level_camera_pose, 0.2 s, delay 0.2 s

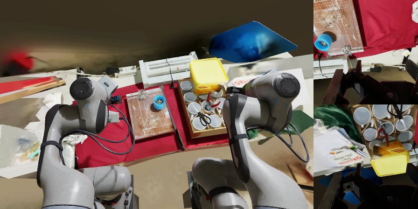R 366 693 465, 8 86 50, -99 -1 16, 88. L -244 743 452, -6 91 41, -99 -3 -10, 88. Camera 1096, -1 86 51, 100 1 0
R592673366508586550401499516088 L439686363494591541401497490088

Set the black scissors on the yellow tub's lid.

R605671358518586548406501534088 L454690363494593535401500485088
